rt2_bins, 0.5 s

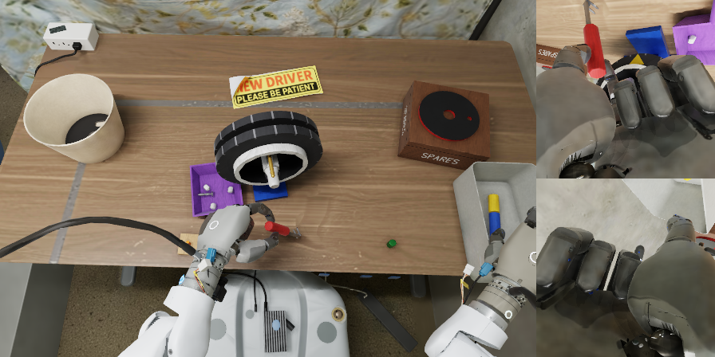R 351 -477 173, 47 -54 -70, -37 61 -71, 47, tips -41 -145 235, -38 -205 236, -9 -152 134, 12 -153 130, 32 -156 123. L 359 -5 140, 16 -58 -80, 95 30 -3, 16, tips -50 156 225, -52 184 227, -23 155 128, -2 156 126, 18 165 120. Camera 163 4 823, 41 0 -91, 0 -100 0

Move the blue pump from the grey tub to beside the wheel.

0 141 97 109 179 142 83 138 128 127 128 128 129 128 128 128 128 128 128 128 128 128 128 124 134 89 136 127 121 255 128 128 128 128 128 128 128 128 128 128 128 128 128 128 128
